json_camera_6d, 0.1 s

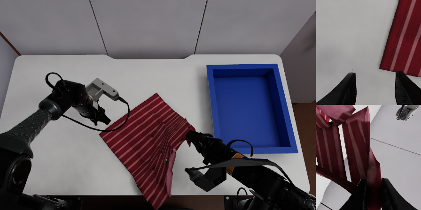R 92 86 676, -64 -39 66, -48 -47 -74, 12. L -218 33 875, 7 30 95, 82 53 -23, 36. Camera 951, 0 -38 -93
{"right": {"position": [0.092, 0.086, 0.676], "rotation": [-0.602, 0.791, -0.110, -0.483, -0.470, -0.739], "gripper": 0.012}, "left": {"position": [-0.218, 0.033, 0.875], "rotation": [0.572, -0.792, 0.213, 0.817, 0.529, -0.228], "gripper": 0.036}}

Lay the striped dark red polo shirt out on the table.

{"right": {"position": [0.092, 0.086, 0.676], "rotation": [-0.602, 0.791, -0.110, -0.483, -0.470, -0.739], "gripper": 0.000}, "left": {"position": [-0.205, 0.035, 0.895], "rotation": [0.654, -0.721, 0.229, 0.755, 0.608, -0.246], "gripper": 0.035}}
